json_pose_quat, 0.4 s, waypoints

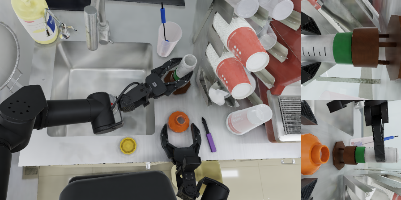R 316 -229 311, 98 1 -22, 1 -100 0, 98. L 488 -234 432, 53 -84 6, 85 53 -1, 52. Camera 147 -7 1165, 28 -13 -95, -3 -99 12
{"right": {"position": [0.316, -0.229, 0.311], "rotation": [0.003, -0.781, -0.005, -0.624], "gripper": 0.098}, "left": {"position": [0.488, -0.234, 0.432], "rotation": [0.637, 0.328, 0.600, -0.355], "gripper": 0.052}}

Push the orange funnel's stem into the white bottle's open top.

{"right": {"position": [0.326, -0.230, 0.299], "rotation": [0.003, -0.782, 0.001, -0.623], "gripper": 0.059}, "left": {"position": [0.486, -0.236, 0.400], "rotation": [0.638, 0.326, 0.600, -0.356], "gripper": 0.010}}
